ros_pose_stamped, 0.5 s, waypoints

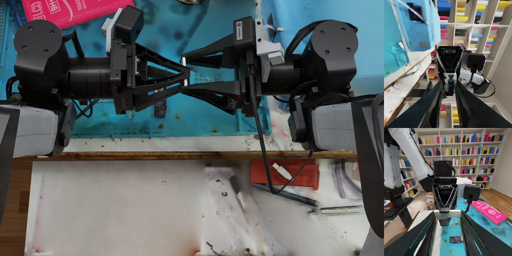R 332 -16 168, 1 100 0, 100 -1 -2, 45. L 327 0 165, 1 -100 -1, 5 -1 100, 27. Camera -3 13 858, 35 -4 -94, -2 -100 3
right_pose: {position: {x: 0.3315, y: -0.0162, z: 0.1679}, orientation: {x: -0.508, y: -0.491, z: -0.497, w: 0.503}}
right_gripper: {position: 0.0453}
left_pose: {position: {x: 0.3271, y: 0.0000, z: 0.1650}, orientation: {x: 0.709, y: 0.019, z: -0.013, w: 0.705}}
left_gripper: {position: 0.0268}

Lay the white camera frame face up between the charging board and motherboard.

right_pose: {position: {x: 0.3317, y: -0.0163, z: 0.1686}, orientation: {x: -0.509, y: -0.490, z: -0.498, w: 0.502}}
right_gripper: {position: 0.0413}
left_pose: {position: {x: 0.3265, y: -0.0003, z: 0.1672}, orientation: {x: 0.710, y: 0.027, z: -0.020, w: 0.704}}
left_gripper: {position: 0.0106}
